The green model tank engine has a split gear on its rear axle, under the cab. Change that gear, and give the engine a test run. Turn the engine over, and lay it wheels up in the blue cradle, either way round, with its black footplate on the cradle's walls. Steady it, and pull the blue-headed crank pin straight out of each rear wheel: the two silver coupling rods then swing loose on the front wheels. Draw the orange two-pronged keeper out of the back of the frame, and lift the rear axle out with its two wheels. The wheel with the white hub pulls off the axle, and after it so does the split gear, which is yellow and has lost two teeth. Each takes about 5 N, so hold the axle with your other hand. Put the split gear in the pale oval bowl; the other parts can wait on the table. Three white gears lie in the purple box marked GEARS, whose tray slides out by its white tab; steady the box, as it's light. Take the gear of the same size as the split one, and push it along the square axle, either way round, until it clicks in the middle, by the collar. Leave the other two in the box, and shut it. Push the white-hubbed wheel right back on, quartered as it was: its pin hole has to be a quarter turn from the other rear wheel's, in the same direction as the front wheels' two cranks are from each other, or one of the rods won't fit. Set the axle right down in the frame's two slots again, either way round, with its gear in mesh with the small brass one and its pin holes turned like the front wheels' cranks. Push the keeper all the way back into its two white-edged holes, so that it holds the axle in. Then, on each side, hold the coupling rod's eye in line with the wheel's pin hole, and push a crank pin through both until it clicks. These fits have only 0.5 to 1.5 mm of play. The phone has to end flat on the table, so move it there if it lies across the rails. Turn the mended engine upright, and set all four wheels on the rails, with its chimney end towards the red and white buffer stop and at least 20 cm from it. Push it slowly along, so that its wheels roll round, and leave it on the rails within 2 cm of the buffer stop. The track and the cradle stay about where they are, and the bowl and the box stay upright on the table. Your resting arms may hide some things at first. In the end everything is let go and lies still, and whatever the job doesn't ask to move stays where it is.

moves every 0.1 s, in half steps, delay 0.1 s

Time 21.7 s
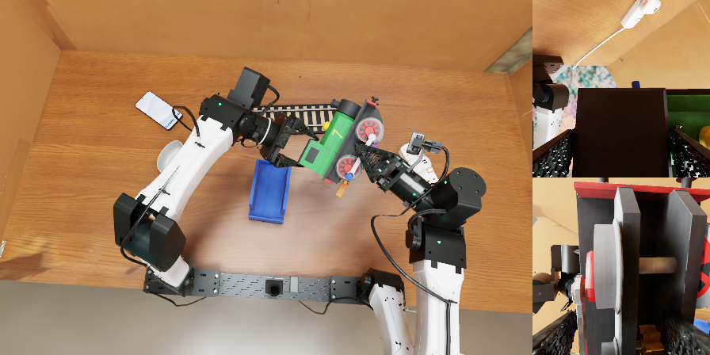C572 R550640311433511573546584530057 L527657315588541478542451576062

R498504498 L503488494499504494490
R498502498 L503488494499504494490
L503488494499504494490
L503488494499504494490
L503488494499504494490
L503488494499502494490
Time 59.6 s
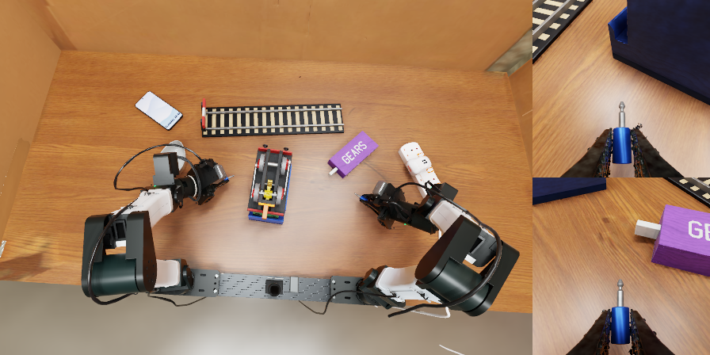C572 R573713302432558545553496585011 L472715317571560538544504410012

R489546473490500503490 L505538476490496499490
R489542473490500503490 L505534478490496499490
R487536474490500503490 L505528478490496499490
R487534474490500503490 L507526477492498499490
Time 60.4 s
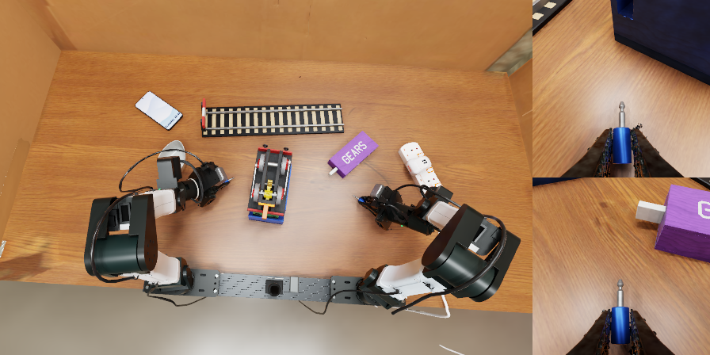C572 R573719302432558545553496585011 L472722317570560539546503411012

R485524474490500503490 L507510479494500497490
R485522474490500503490 L507510479494500497490
R485522474488500503490 L507510479494500497490
R485522474488500503490 L507510479494498497490
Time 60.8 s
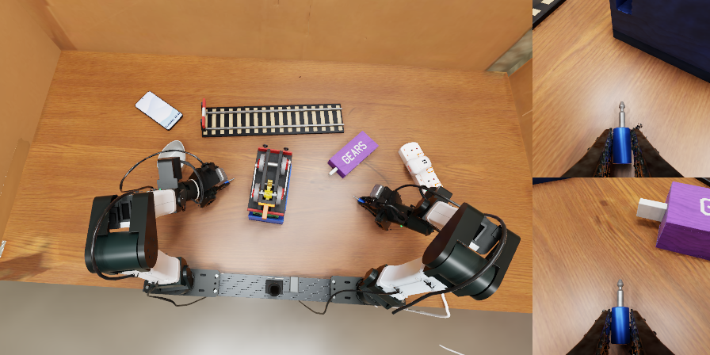C572 R573719301432558545553496585011 L472722317570561538546503411012

R488518480490500501490 L506506483
R493512487494500501490 L505502489
R497508494 L504498497
R496504498 L502498496
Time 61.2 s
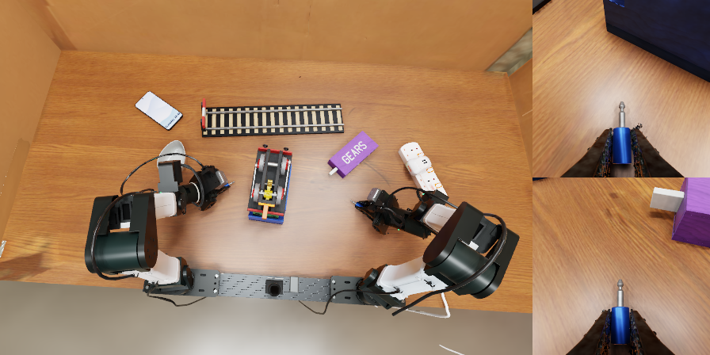C572 R572722299432559543553500585011 L472723315570561538547500412012

hold
hold
hold
hold
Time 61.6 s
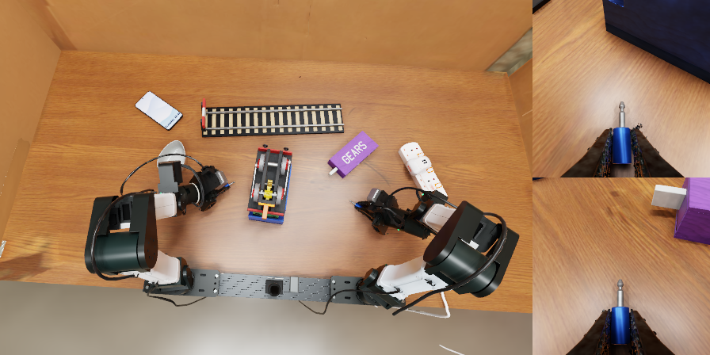C572 R571722298432559542553501585011 L472723315570561538547500412012

hold
hold
hold
R500500500500500500520 L502498502500502502521
R500500500500500500520 L502498502500502502521
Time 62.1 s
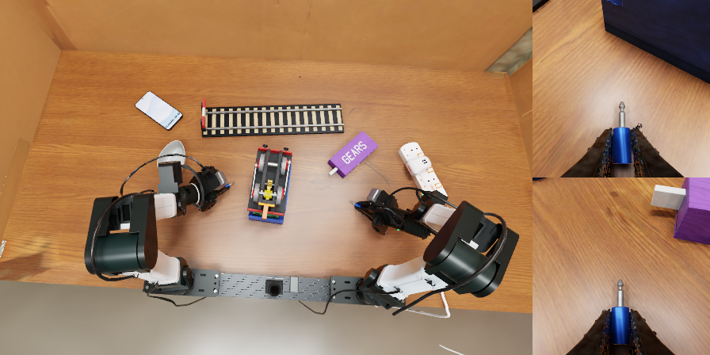C572 R571722298432559543553501585013 L472723314570561537547500412013

R500500500500500500514 L500498504502502500515
L499496508
L499496508
L499498508
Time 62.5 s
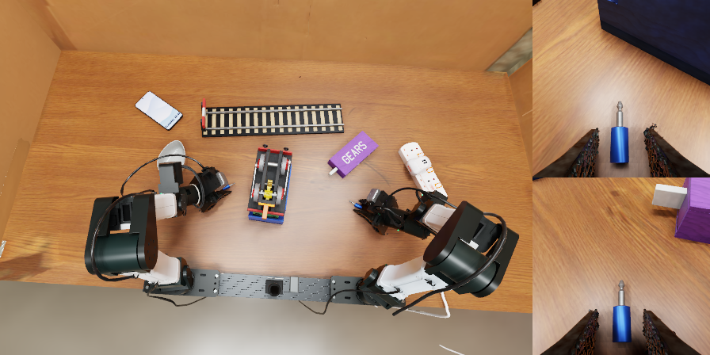C572 R571722298432559542553501585029 L473724314570561536547498412031

L499498508
L499498508
L499498506
L499498506
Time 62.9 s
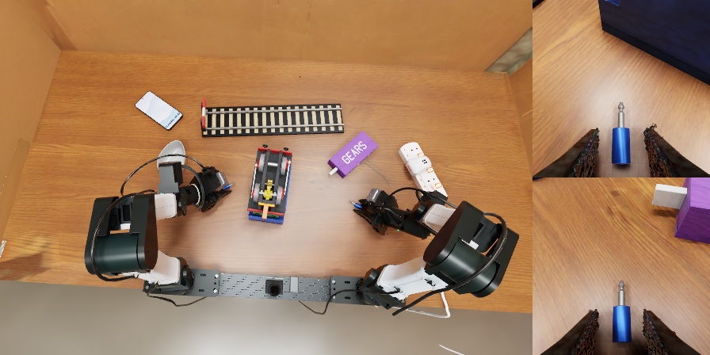C572 R571722298432559542553501585029 L473724314570561537547499412031

R500484500 L499482506
R500468498 L500466504
R496436503500498498500 L500432498500496502500
R494412513503496494500 L502406498502492504500
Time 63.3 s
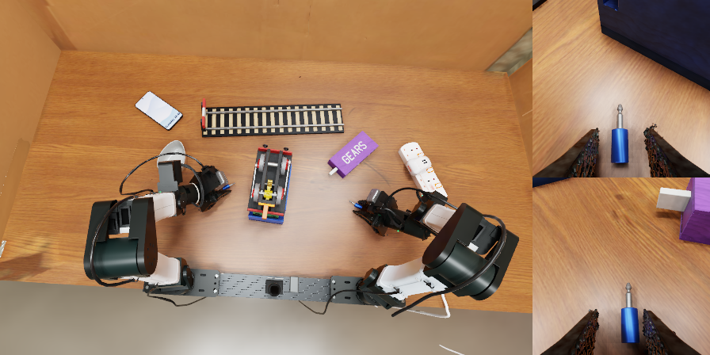C572 R570721297431559541553503585029 L473722314570561536547498412031

R470404533506490487500 L509404489495478509500
R438408545504484480500 L513418477486464512500
R414412546498482480500 L512432465476452513500
R412414546492486481500 L506440466472444515500
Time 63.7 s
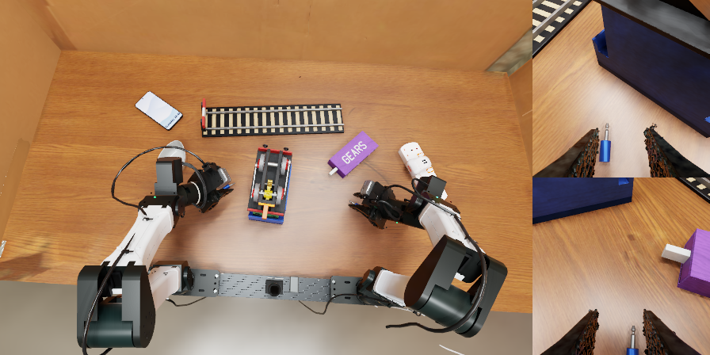C572 R561706300430563535544498590029 L476705309565565539552499414031

R414416546488490480500 L504440470472440515500
R414416548488490478500 L499436476474436515500
R426424543492494481500 L496444481478438513500
R437434541494496481500 L493452489480440514500
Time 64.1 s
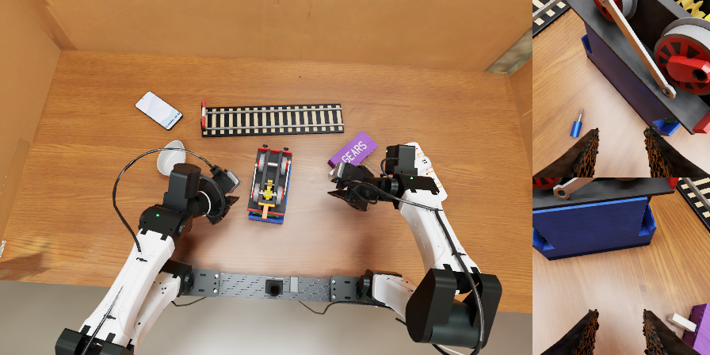C572 R544693306433570522530498595029 L480694300552576540567493426031

R445446536492496483500 L491458491482444512500
R466464528495500487500 L488470501491454509500
R464458532499498488500 L492470499493456509500
R454452531499494488500 L497468490489458511500
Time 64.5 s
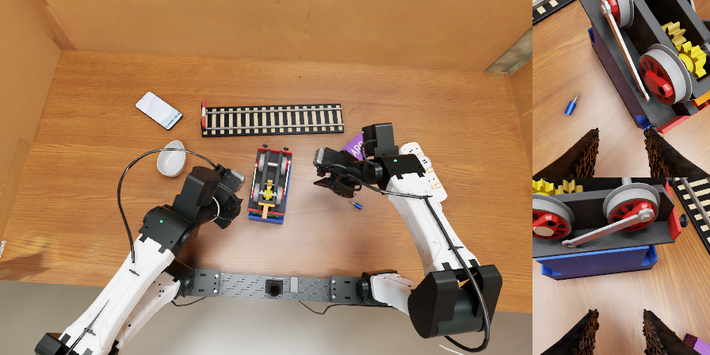C572 R535686309436576516525501597029 L482688297541581541579490439031

R439442537502488486500 L506458487489456511500
R460456529503494490500 L498470500493462507500
R458458531501494490500 L506474499493460507500
R450456528499492488500 L516476488491458511500
